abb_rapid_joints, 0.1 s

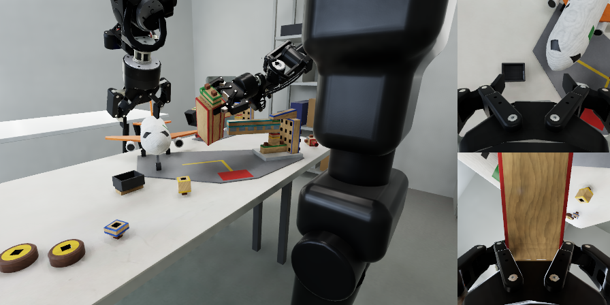R joints 70 -24 -8 82 41 17 -2, 394 53 211, 28 90 -34, -85 7 -52, 64. L joints -108 42 50 -95 28 -8 14, 438 250 182, 47 -16 -87, -7 -99 15, 86. Camera -131 587 296, 62 -73 -29, -77 -64 0
T_ROB_R: MoveAbsJ [69.7,-24.0,-8.2,82.3,41.5,17.0,-2.1], vmax, fine, tool0;
T_ROB_R: g_MoveTo 64.2;
T_ROB_L: MoveAbsJ [-107.7,42.3,50.1,-94.9,27.7,-8.1,14.2], vmax, fine, tool0;
T_ROB_L: g_MoveTo 86.5;

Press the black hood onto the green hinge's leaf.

T_ROB_R: MoveAbsJ [69.7,-24.0,-8.2,82.7,41.5,16.6,-2.0], vmax, fine, tool0;
T_ROB_R: g_MoveTo 25.0;
T_ROB_L: MoveAbsJ [-101.7,37.4,50.5,-89.8,28.1,-4.6,15.1], vmax, fine, tool0;
T_ROB_L: g_MoveTo 87.8;
